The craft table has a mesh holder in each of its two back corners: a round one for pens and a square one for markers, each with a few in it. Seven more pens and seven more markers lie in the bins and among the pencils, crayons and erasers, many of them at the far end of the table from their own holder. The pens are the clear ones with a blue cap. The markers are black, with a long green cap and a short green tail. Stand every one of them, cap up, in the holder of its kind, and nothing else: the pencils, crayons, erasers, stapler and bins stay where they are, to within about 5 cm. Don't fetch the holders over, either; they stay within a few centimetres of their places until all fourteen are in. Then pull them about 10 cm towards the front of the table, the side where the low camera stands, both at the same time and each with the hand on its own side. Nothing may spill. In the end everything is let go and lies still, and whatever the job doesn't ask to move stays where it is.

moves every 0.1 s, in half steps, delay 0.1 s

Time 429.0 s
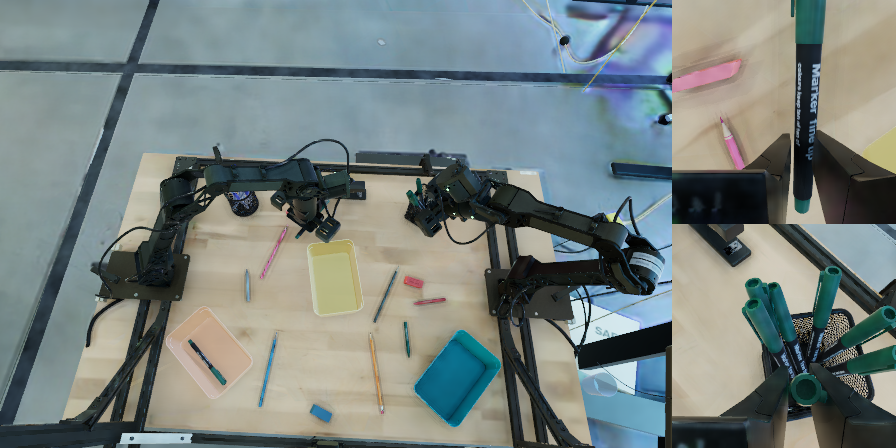C564 R565726376470580552574485565010 L482745363497600498579501439011

R500516500 L500474500
R500508500 L500472500
R500504500 L500472500
R500504500498500498514 L502472500
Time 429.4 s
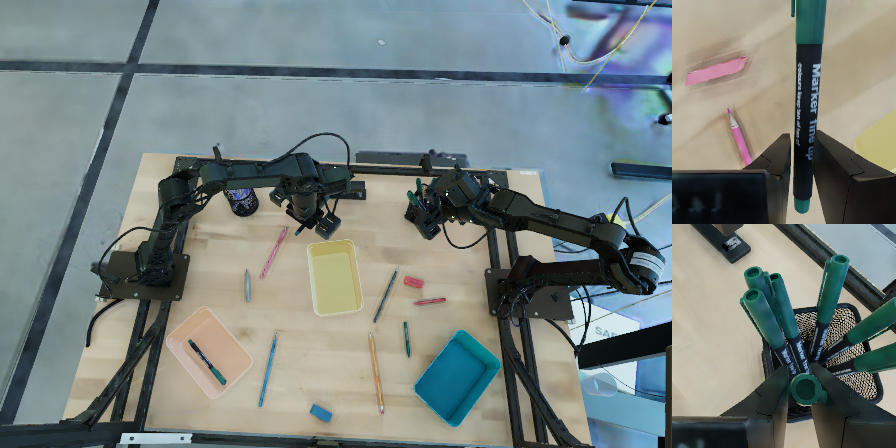C564 R565729375470579553574485565010 L482739363497600498579501439011

R500502500500500498511 L500474500
R500500500500500500509 L500484500
L500484500
R502500500 L500482500
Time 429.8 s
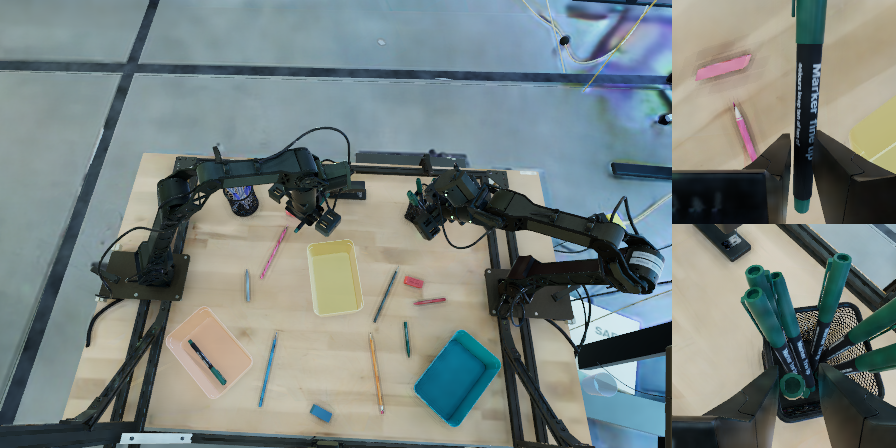C564 R565729375470580553574485565020 L483736363498600498579501439011

L500482500
R500488500 L500480500
R500478500 L502476500
R500472500 L500474500
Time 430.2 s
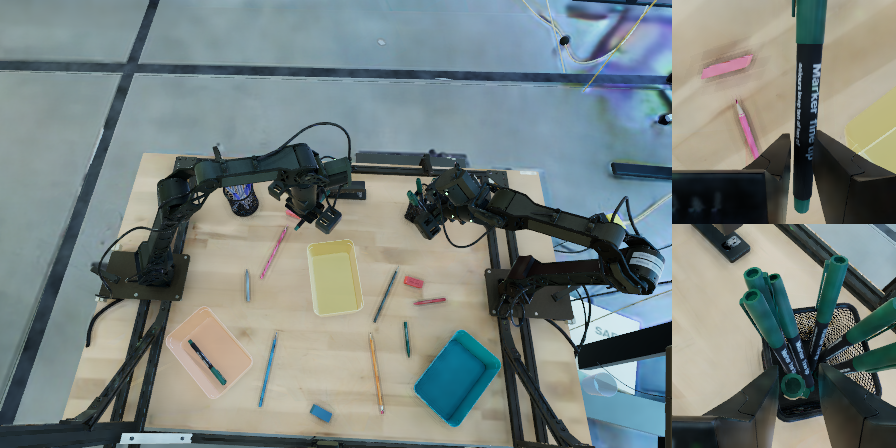C564 R565728375470580552574485565020 L483732363498600498579500439011

R500474500 L500472500
R500474500500500500507 L500474500
R500474500500500500507 L502474500
R500482500500500500505 L500484500
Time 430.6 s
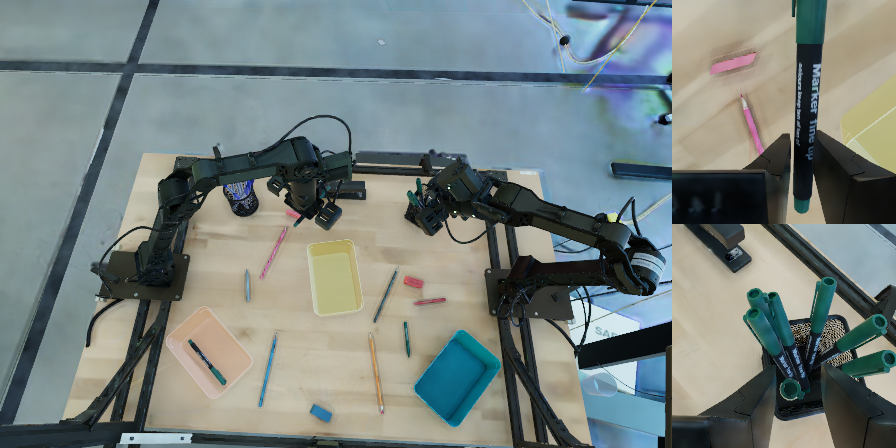C564 R565722376470580552574485565024 L483726363498600498579501439011

R500494500 L500496498
hold
hold
hold
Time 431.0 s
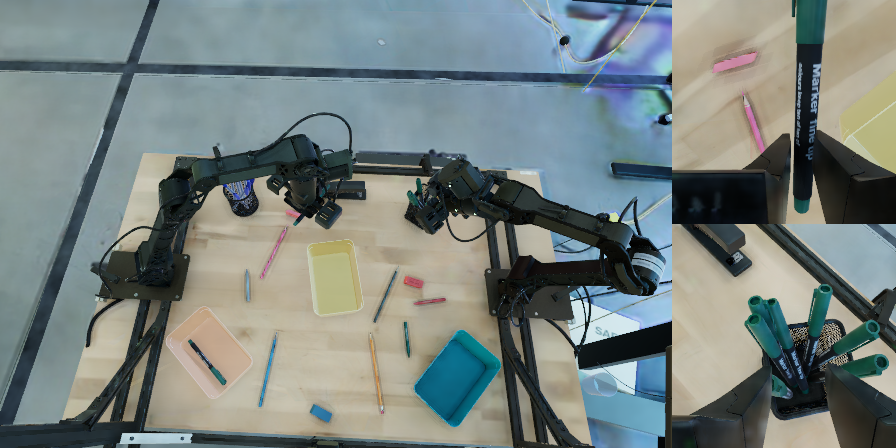C564 R565721376470580552574485565027 L483725363497600498579501439011

hold
L502500500
L508502498502504494491
L516504495502508490491
L524506495503512486491
L532508492505518480491
L537508488505522476491
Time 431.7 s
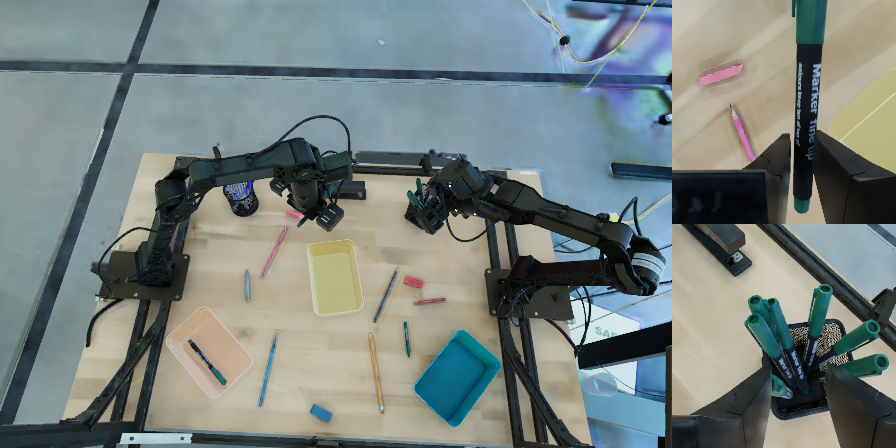C564 R565721376470580552574485565027 L487727362507600500575495434011

L539506484507524474491
L541504482509526470491
L543502480510528467491
L545498478510530465491
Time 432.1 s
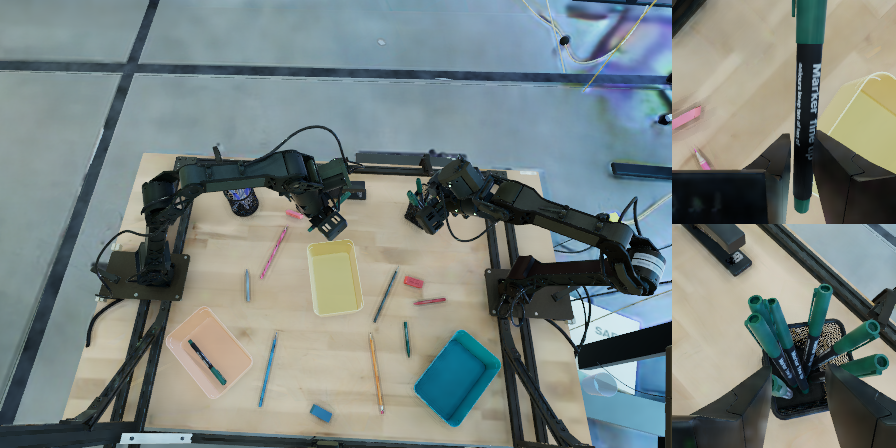C564 R565721376470580552574485565027 L494728359525597502561486422011

L543494474512532465491
L539492470514532463491
L535488470516532463491
L531484468518530463491
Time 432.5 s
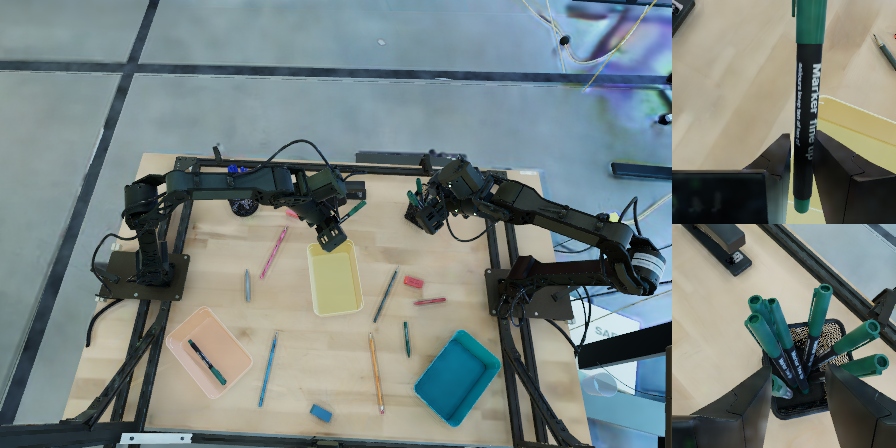C564 R565721376470580552574485565027 L502727354548588501539480410011

L524480467518530463491
L518476467518528463491
L512476467518526465491
L509476472518524467491
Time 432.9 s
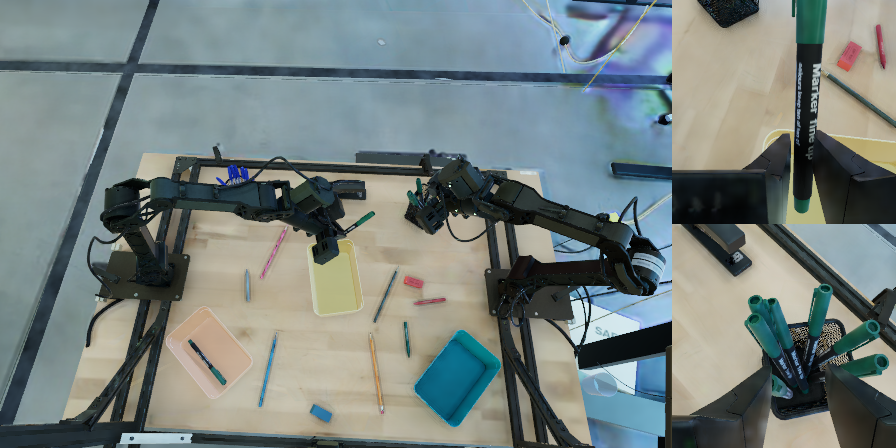C564 R565721376470580552574485565027 L507722347571570498512485402011

L505476470519522471491
L499478474517518473491
L497480476513514477491
L497484480511512481491
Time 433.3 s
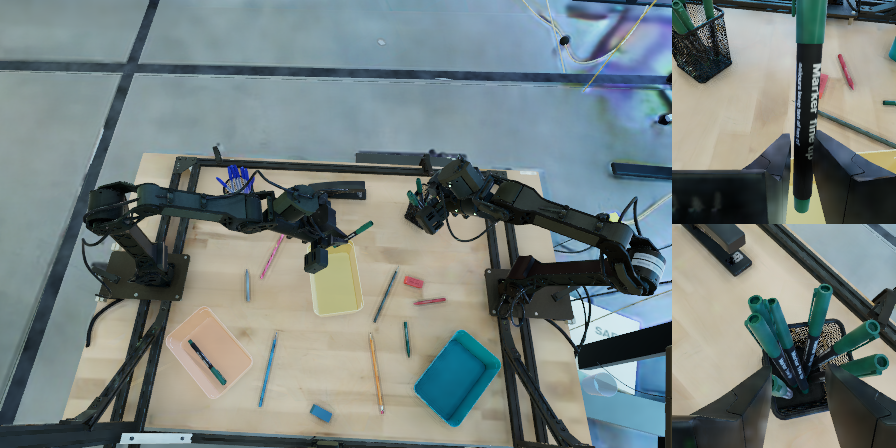C564 R565721376470580552574485565027 L507719342582557495498494400011

L497486486509508488491
L498494492506506492491
hold
hold
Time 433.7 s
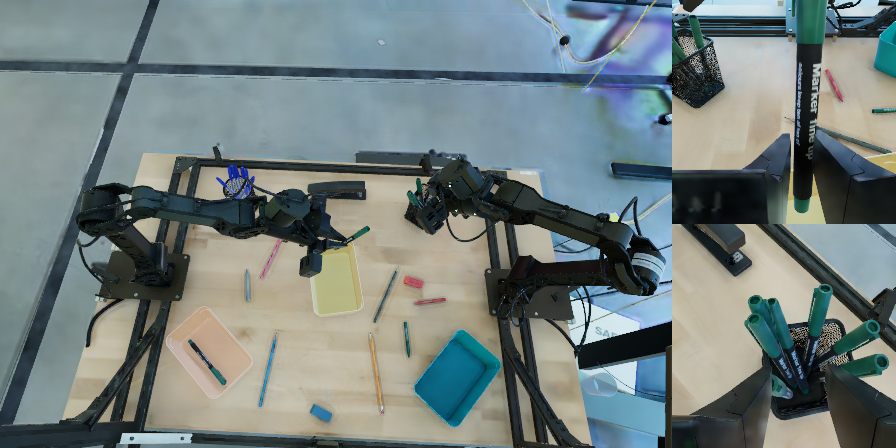C564 R565721376470580552574485565027 L507717339586551493492500400011

hold
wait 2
R478492491500490506500
R420466466501464522500
R358432427504432538500
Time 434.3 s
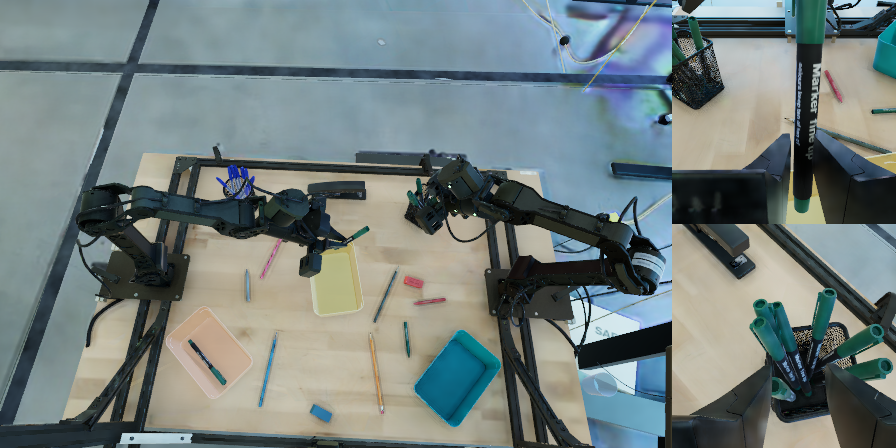C564 R559719373462578550569489571027 L507717339586550493492500400011

R326400384507410552500
R339384354509404554500
R379390356510414548500
R431424397508442532500
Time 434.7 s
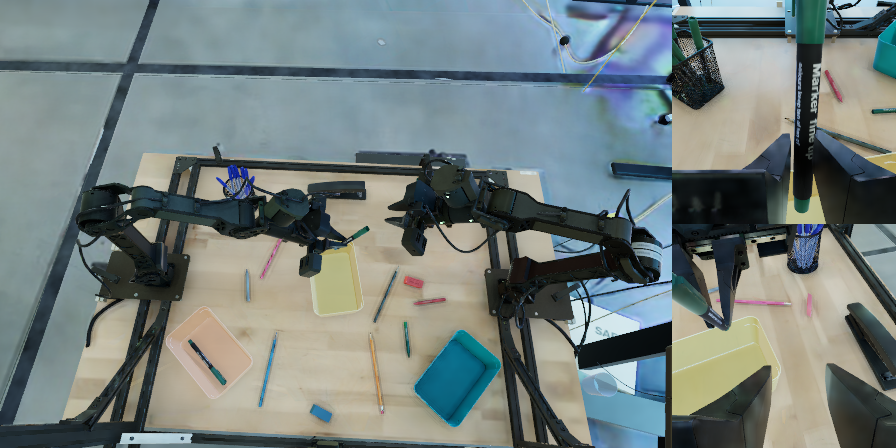C564 R529701352420557519523501597027 L507717339586550493492500400011

R474468457503476514500
R496496490
hold
hold
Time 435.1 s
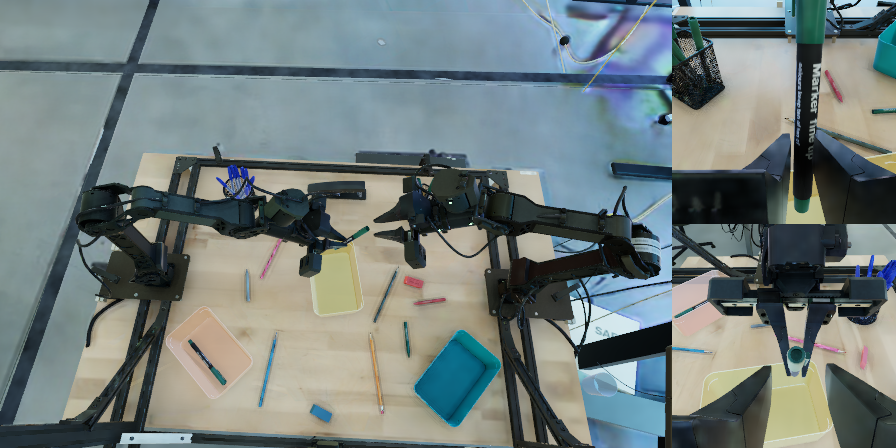C564 R523694343412548505505500600027 L507717339586550493492500400011

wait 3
R492508500
R486514501
R480518501
R480516501
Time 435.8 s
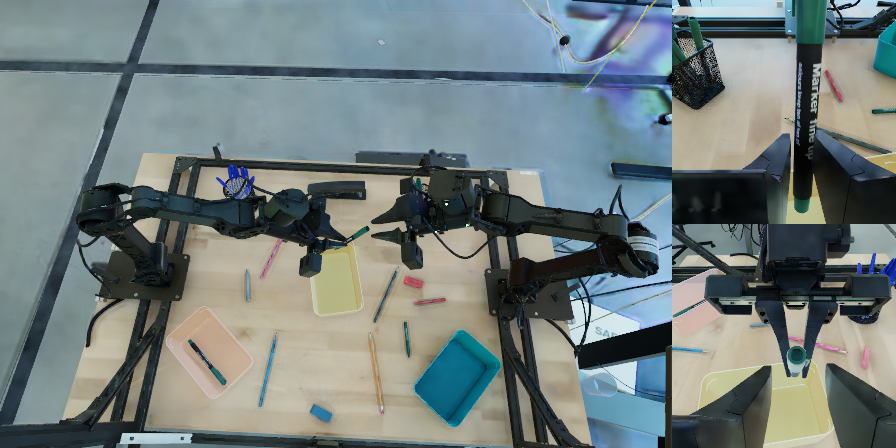C564 R521696343412548504505500600027 L507717339586550493492500400011

R480514501
R478514501
R478514501
R478510501
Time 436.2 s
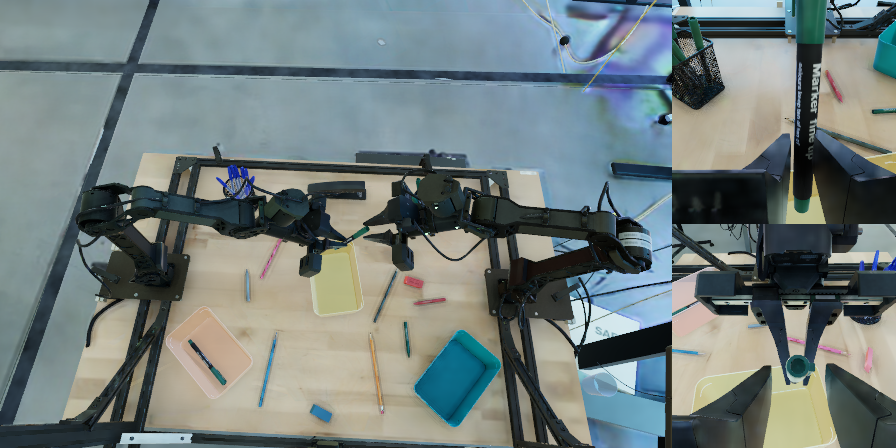C564 R517699343413548505505500600027 L507717339586550493492500400011

R486506503
R490504502500500500495
R490504500500500500495
R492502500500500500475
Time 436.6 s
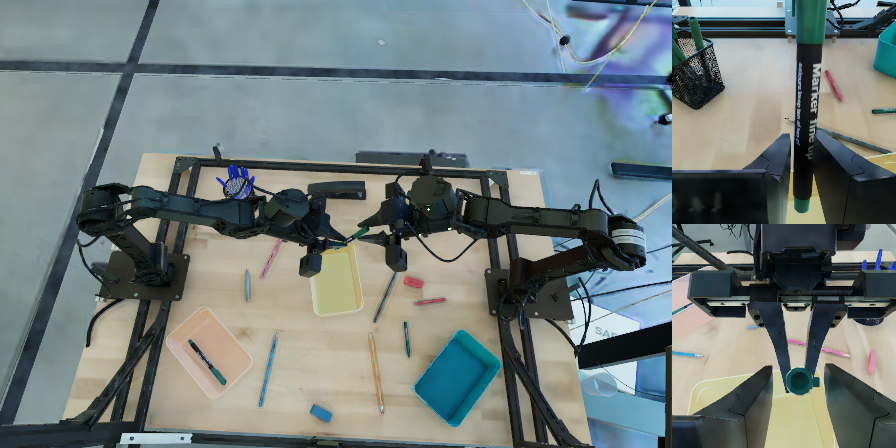C564 R514700343413548505505500600024 L507717339586550493492500400011

R496500500500500500477
R498498500500500500489
R500500500500500500490
R500500502500500500490 L500500500500500502519
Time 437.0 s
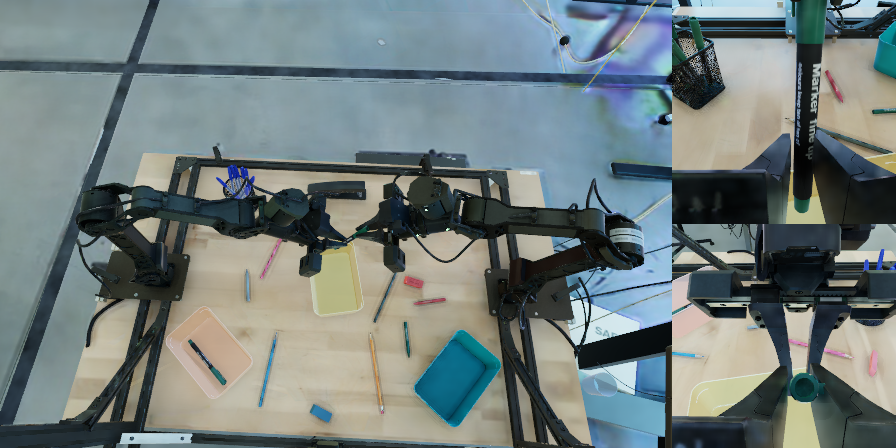C564 R514701343413549504505500600011 L507717340586550493492500400011

R500500500500500500490 L500498502500500500519
R500500502 L500498500500500500515
hold
hold
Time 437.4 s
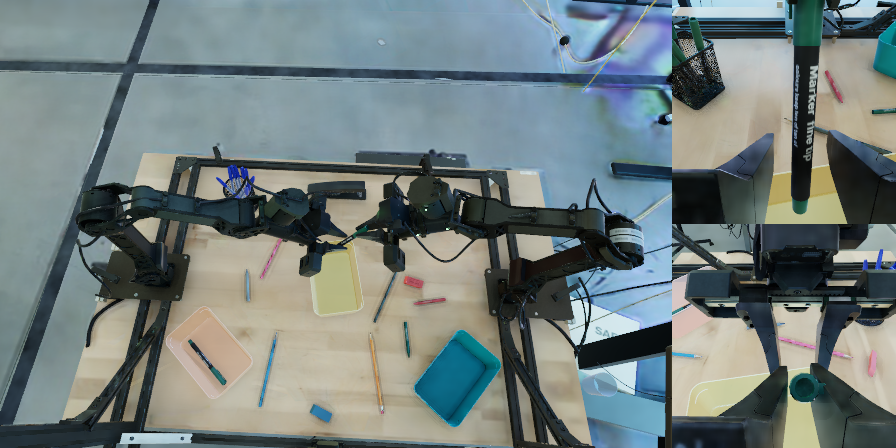C564 R514701343413548505505500600011 L507716340586551493492500400028

R500500498
R504490500 L496490500
R510480500 L490480500
R512472501 L488472501
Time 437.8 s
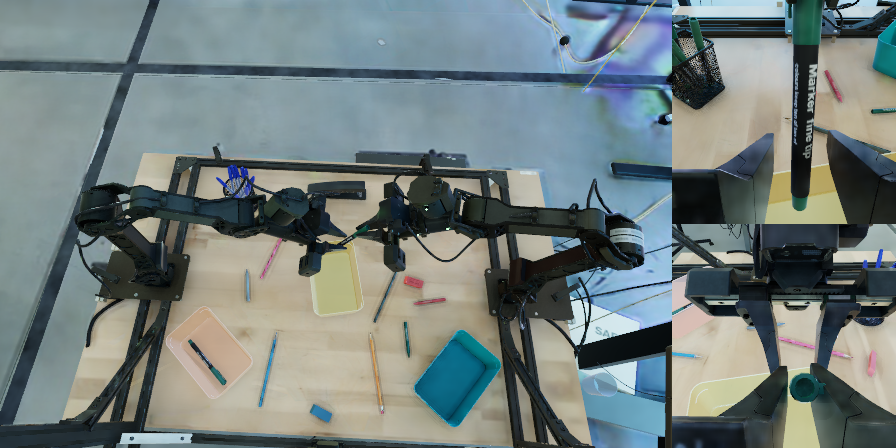C564 R514700343413549505505500600011 L506715340586551493492500400028

R512472499 L486474501
R512472499 L488472501
R514474499 L488474501
R508484500 L492484500
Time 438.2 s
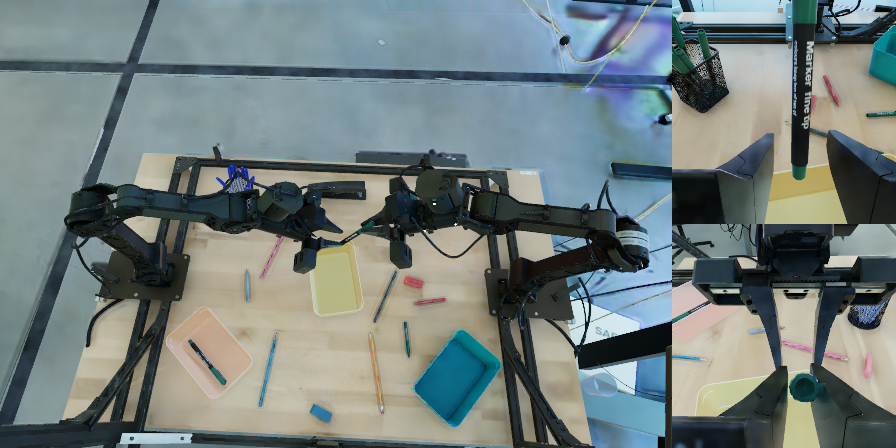C564 R517694343413548505505500600011 L504709340586551493492500400028

R502494500 L498494500
hold
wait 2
R504498506500502498490
R515500523500510494490
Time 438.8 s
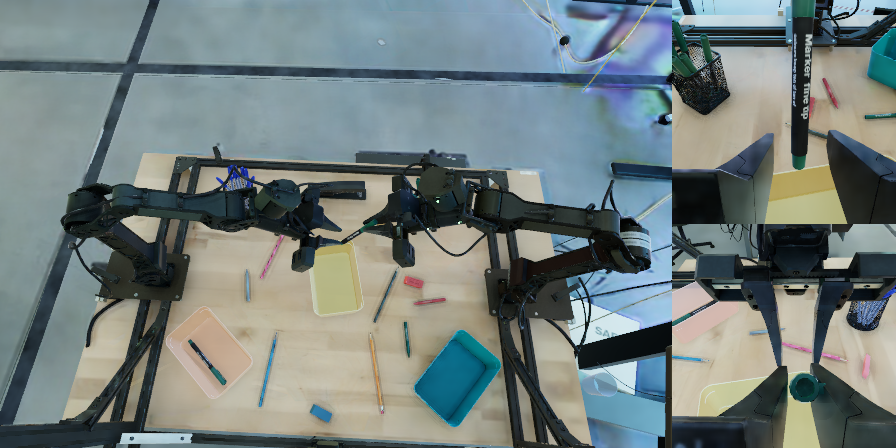C564 R517693343413549505505500600011 L503708340586551493492500400028

R530502547497518488490
R549502566495528484490
R570502577493534480490
R588502580491540476490
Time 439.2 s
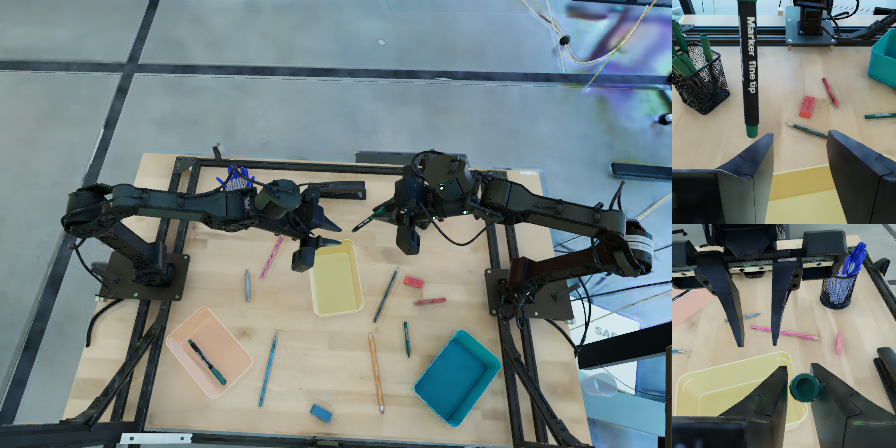C564 R527693355420558518522501597011 L503708340586551493492500400028

R604502579489544475490
R616500571487546475490
R623498556487544475490
R626498540487544475490
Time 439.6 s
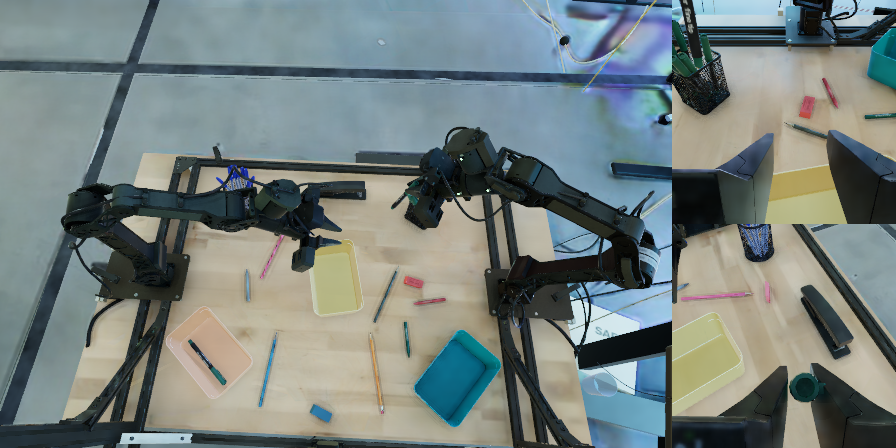C564 R546693368437571532548502588011 L503708340586551493492500400028

R619498526487542477490
R609496513487538481490
R592496502487530485490
R568498497491522488490
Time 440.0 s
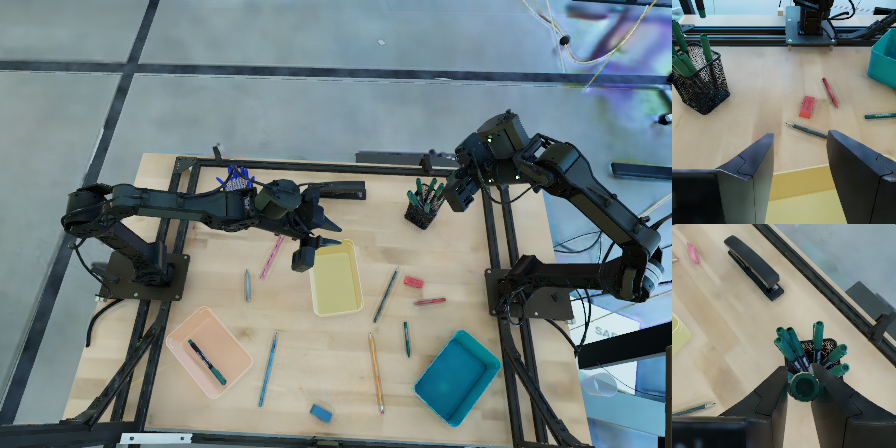C564 R570692372459582540570501571011 L503708340586551493492500400028

R540498498496514492490
R516500499498506496490
hold
hold
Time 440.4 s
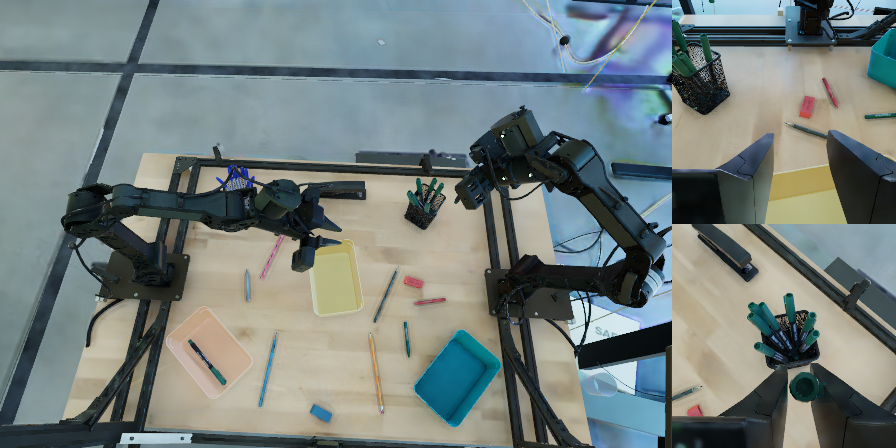C564 R577691372466585540576499565011 L503708340586551493492500400028

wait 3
L495506488498502502500
L488520457496508510500
L474540413495518522500
L454556376494526532500
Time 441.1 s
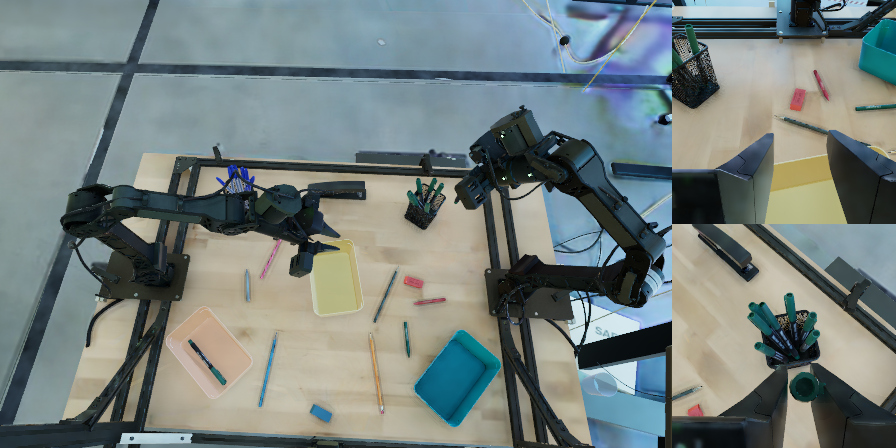C564 R577692372466585540576499565011 L502711334583555489488498401028

L427566351496532540500
L398572339500536548500
L368574342505540554500
L341572356511542556500
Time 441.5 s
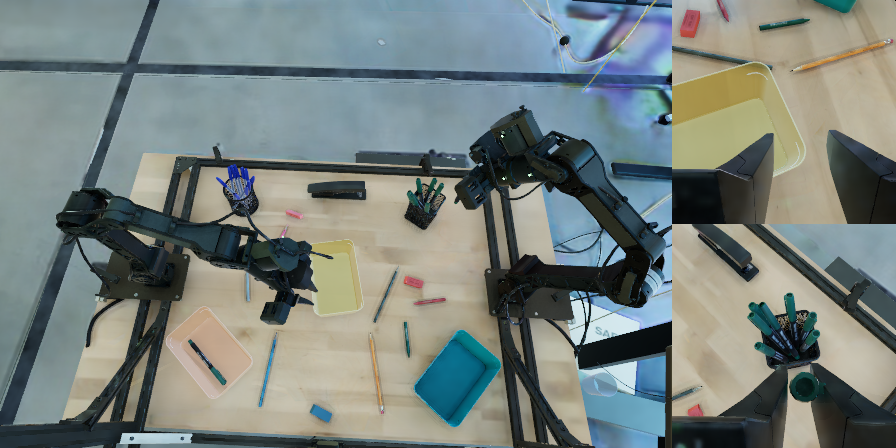C564 R577692372466585540576499565011 L484724305559576472467490406028

L320564381519544555500
L312554413526542551500
L315540447530540547500
L329526474532538539500
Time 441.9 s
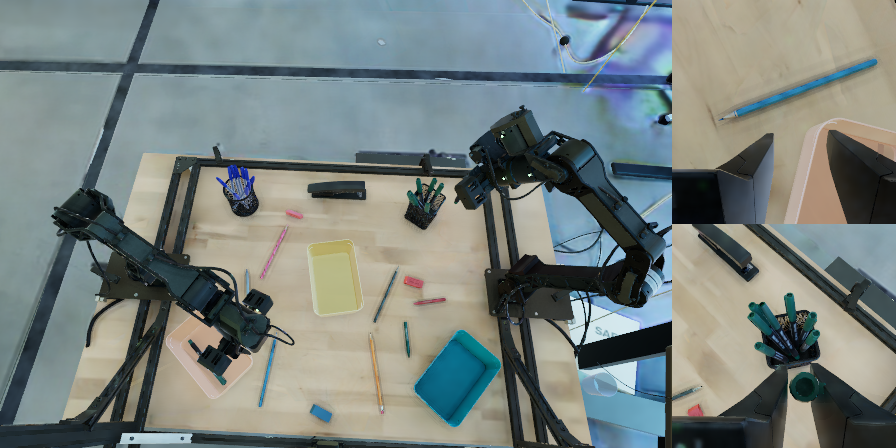C564 R577692372466585540576499565011 L448735283518594473445486417028

L352516497532534531500
L378508508527528523500
L415504514523520517500
L450500510514512509500
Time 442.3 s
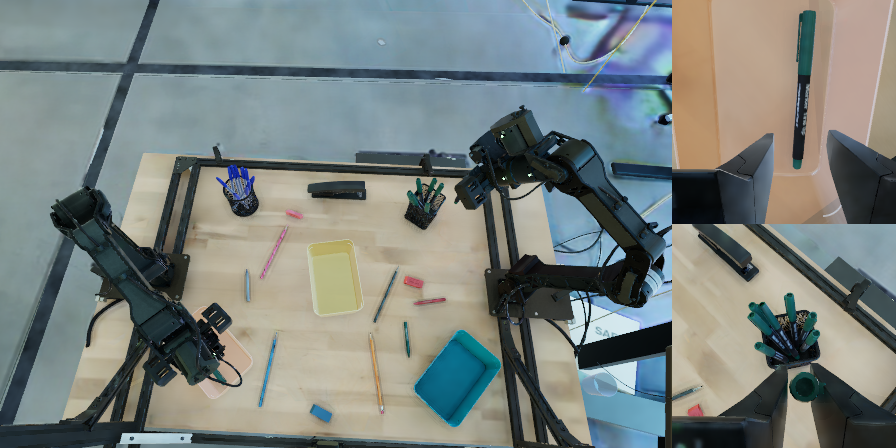C564 R577692372466585540576499565011 L420738283494599491430489429028

L482500505504504504500
hold
hold
hold
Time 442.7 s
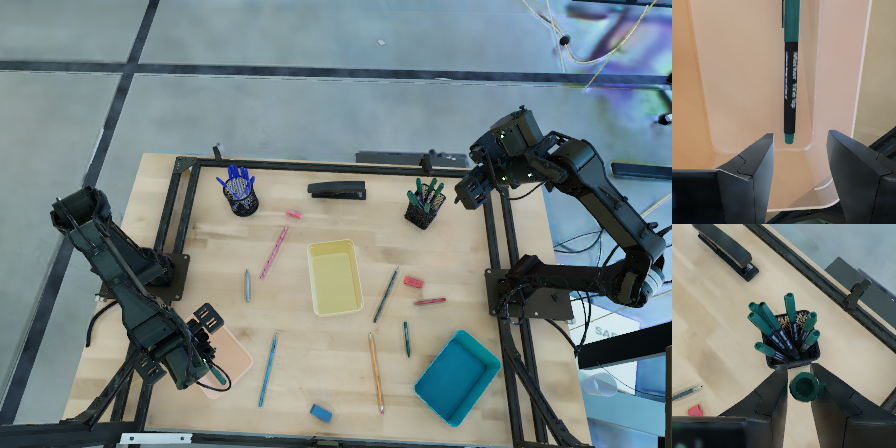C564 R577692372466585540576499565011 L416738284491599496429490431028

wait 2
R492500508 L500510500
R485498517500498502490 L498524500
R481500519 L498530500
R479500519 L498530498
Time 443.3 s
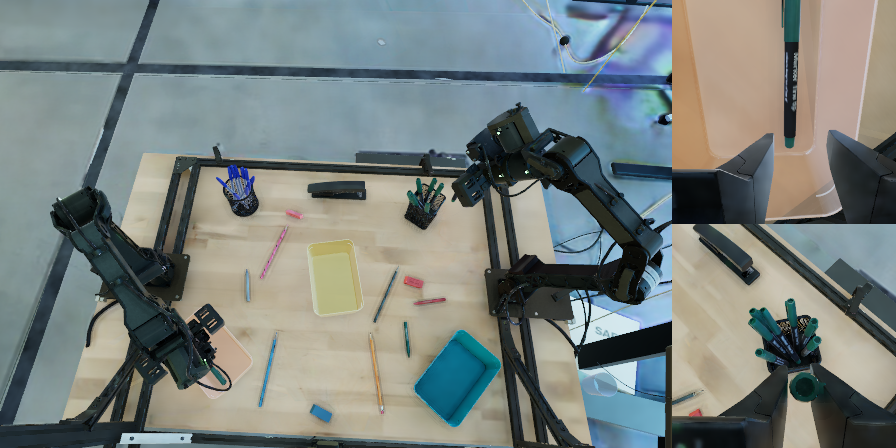C564 R575692374465585540575500566011 L416741285491599495428490431028

R479502519 L498528498
R481502521 L498530498498500502500
R481504521 L498530500
R481504521 L498530500
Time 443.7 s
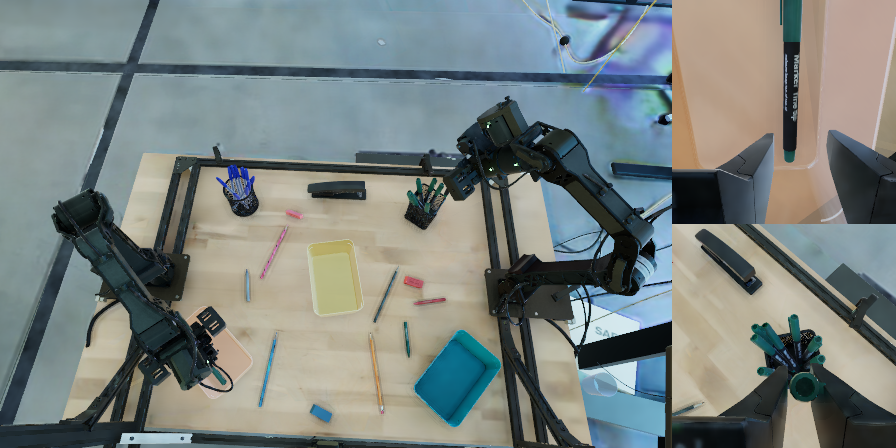C564 R571692377465585539575500566011 L415746284490599495429489431028

R481508519 L500530500
R481508519 L500530500
R483514517 L500530500
R485518517 L500530500
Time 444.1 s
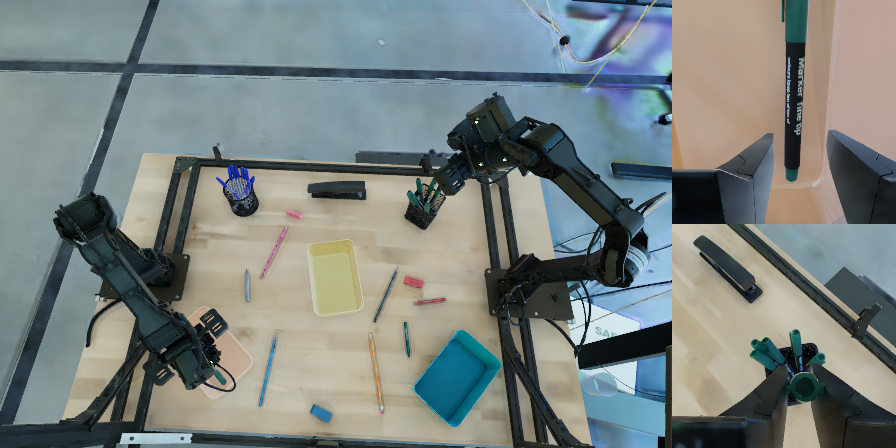C564 R567694381465585539575500566011 L415752284490599494429489431028

R489522513 L500526500
R490524510 L500520500
R494526506 L500516498
R496528502 L500516500
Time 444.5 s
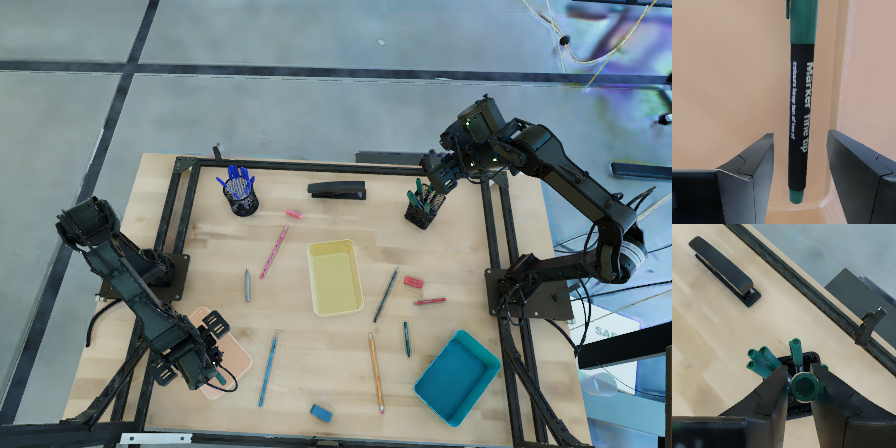C564 R565698384465585539575500566011 L415757284490599494429489431028

R500530500 L500510502
R500528502 L500504500
R498530502500500498490 L498500500500502500473
R496528502500500496490 L500500500500502500473
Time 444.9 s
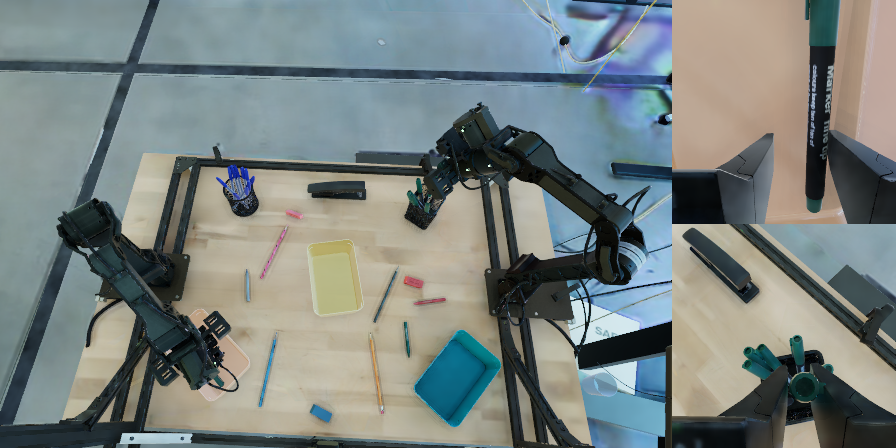C564 R565704384465585539575500566011 L415758284490599494429489431022

R494528502498500494490 L500500500500500500485
R494528502498500494490 L500500500500500500491
R494530502498500494490 L500490500500500500491
R494530502498500494490 L500478500500500500491
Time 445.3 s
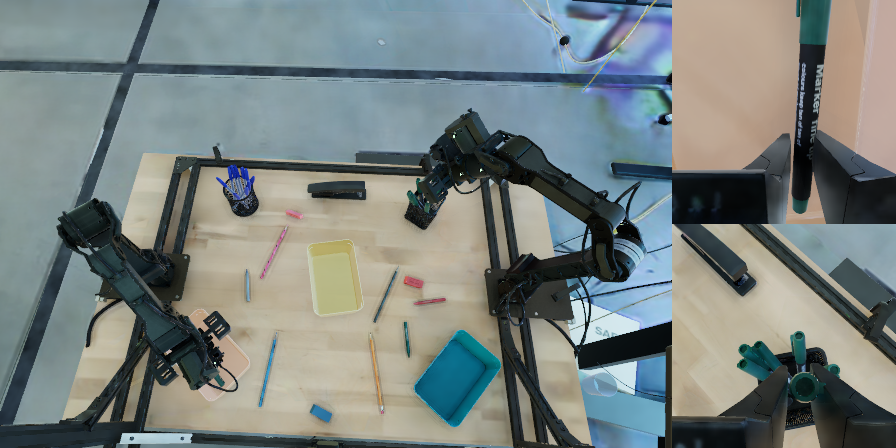C564 R563710384469587538575498566011 L415758284490599494428489431011

R494528504 L502470498
R492528502498502494490 L500468500
R492528502498500494490 L500470498
R494528502498500494490 L500470498
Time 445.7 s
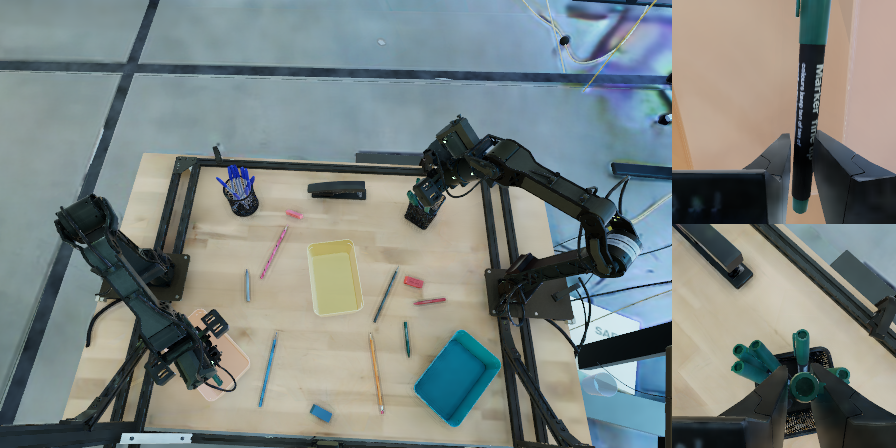C564 R562715384471588537575496566011 L415753285490599495428489431011

R494530502498500494490 L500470500
R494528502498500494490 L502468500
R494528502498500494490 L502470500
R494530502498502494490 L502470498
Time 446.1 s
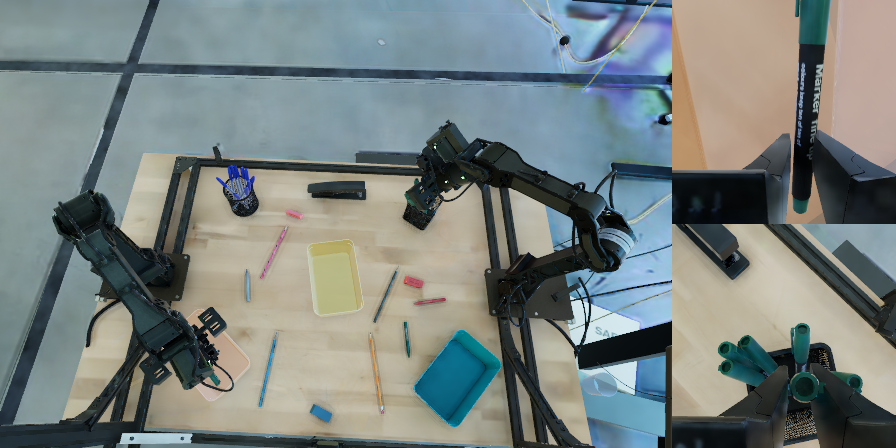C564 R561720385475590536575494566011 L415747284490599495428489431011

R494530502498502494490 L500470498
R496528502498500494490 L500470500
R496524502 L500470500
R496522500500500496490 L500470500
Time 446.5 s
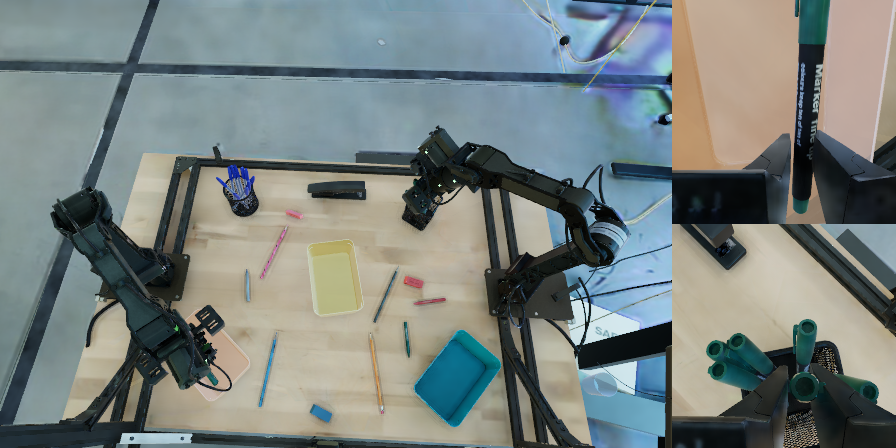C564 R560726385478591535575493566011 L415741284490599495428489431011

R498520500 L504470498
R500518500 L506474498
R502512500 L508474500
R500504500 L508474500
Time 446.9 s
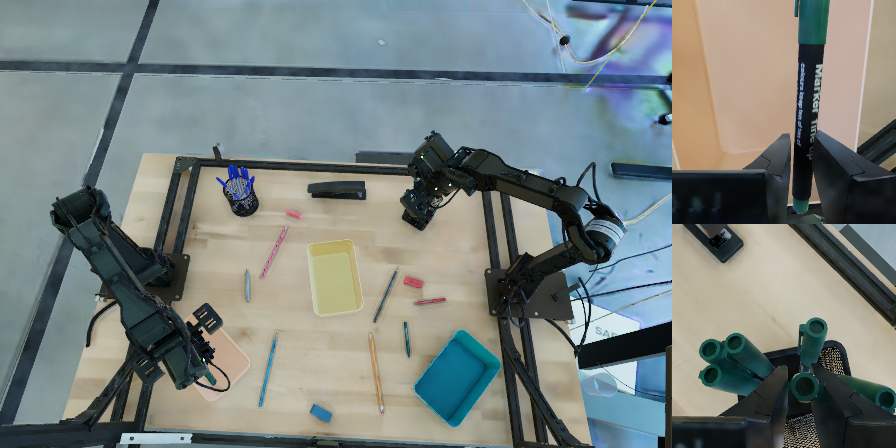C564 R560729385480591535575491566011 L416736284490599495428489431011

R500502500500500500514 L508472500
R500500500500500500511 L508472498
R500502500498500500509 L506482498
L504484498
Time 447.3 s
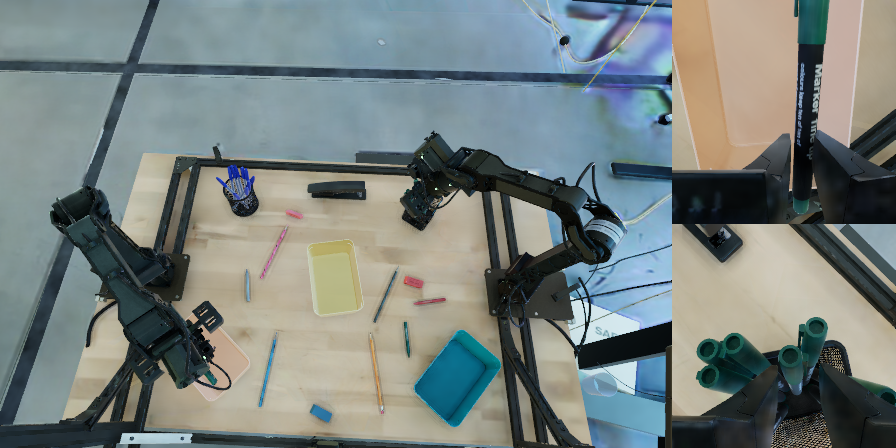C564 R560729385480591535575491566021 L417730284490599494428489431011

L504484500
R500498500 L504484500
R500490500 L506480498
R500478500 L508476498
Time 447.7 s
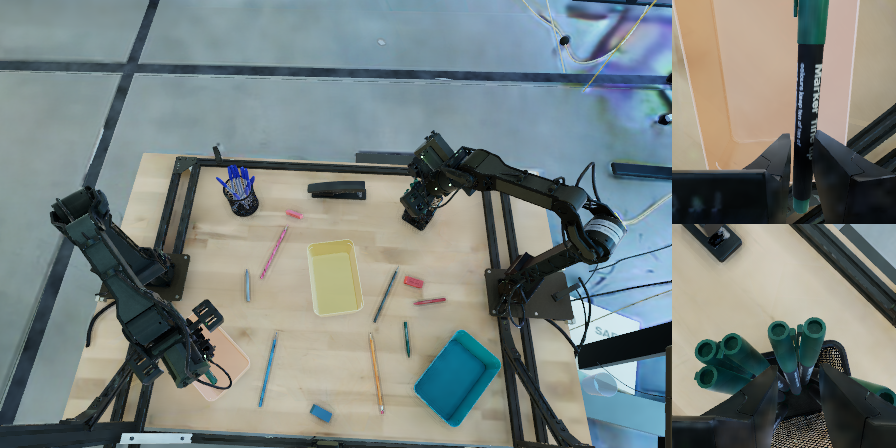C564 R560729385480592535575492566021 L418727284490599494428489431011

R500472500 L508472500
R500472500 L508472500
R500474500500500500506 L508474500
R500474500500500500506 L508474500
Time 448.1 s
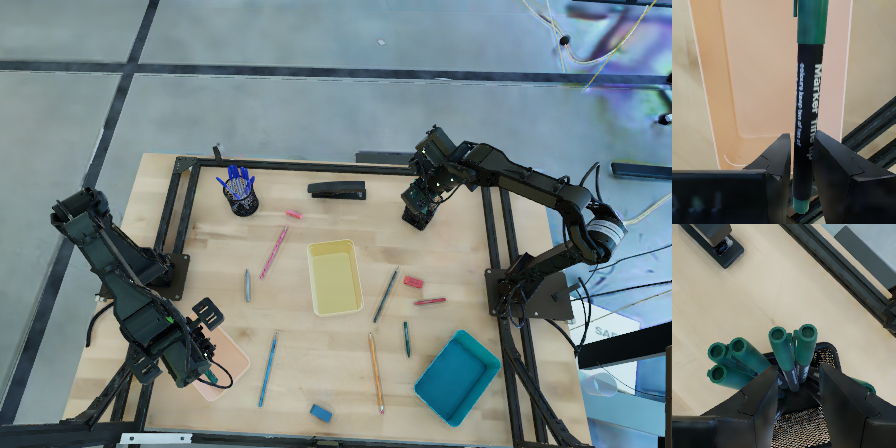C564 R560724385480592534575492566022 L420722284490599494428489431011

R500484500 L506484500
R500492500 L502494500
hold
hold
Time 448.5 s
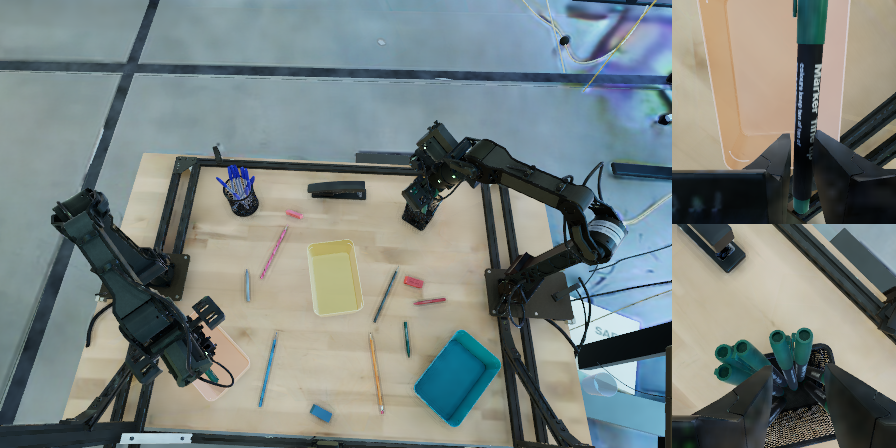C564 R560722386480592534575492566026 L421720284490599494428489431011

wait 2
L504500498
L520504495496496496491
L538510492492490492491
L558514489485486489491
L578516490483482485491
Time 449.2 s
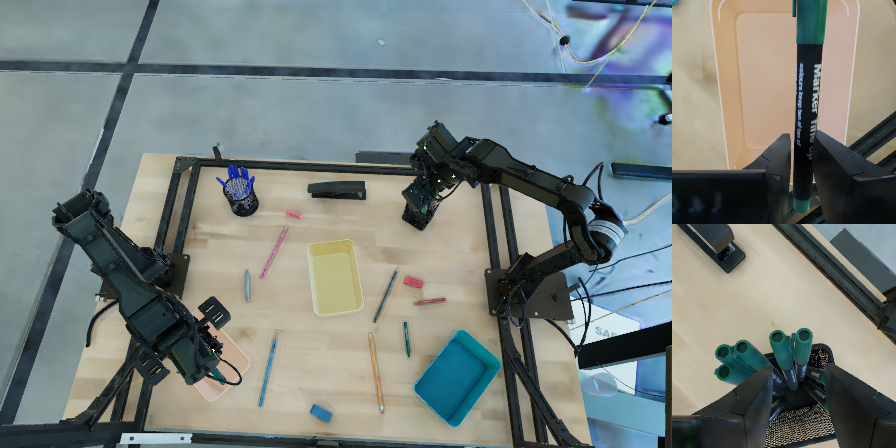C564 R560721386480592534575492566026 L426721282494599490431488428011

L596516495479478481491
L610516503479476475491
L621514514479474471491
L632508530478472469491
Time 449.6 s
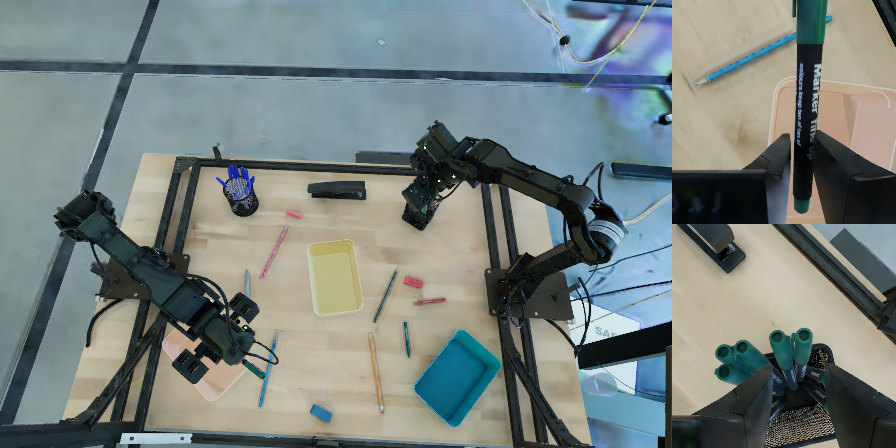C564 R560721386480592534575492566026 L449725282514596475443487419011

L636504547480470467491
L637498563482468463491
L632492580484468461491
L625486594488468459491
